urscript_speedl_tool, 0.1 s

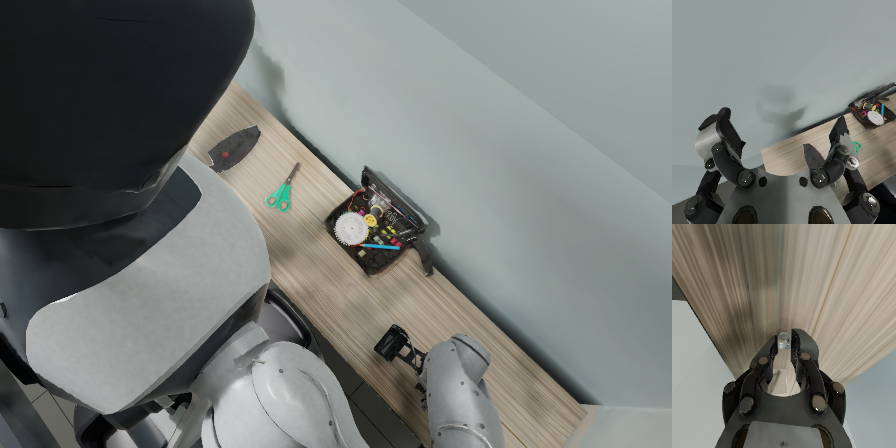R 197 980 28, 0 100 1, 64 -1 77, 18. L -286 638 714, 90 25 35, 36 1 -93, 121. Camera 994, 0 94 35, 100 0 0

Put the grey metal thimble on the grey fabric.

speedl(in_tool([0.007, 0.008, -0.008, -0.05, 0.00, -0.01]), a=5) # right
rq_move(255) # right
speedl(in_tool([0.000, 0.000, 0.000, 0.00, 0.00, 0.00]), a=5) # left
rq_move(0) # left
